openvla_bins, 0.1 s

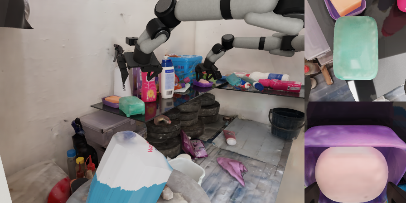R 290 -126 1241, -18 75 63, -91 11 -39, 64. L -54 -78 735, -24 63 74, 91 -13 40, 88. Camera 574, 0 -95 -31

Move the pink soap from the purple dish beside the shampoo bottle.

128 128 128 128 128 128 182 128 128 128 128 128 128 255
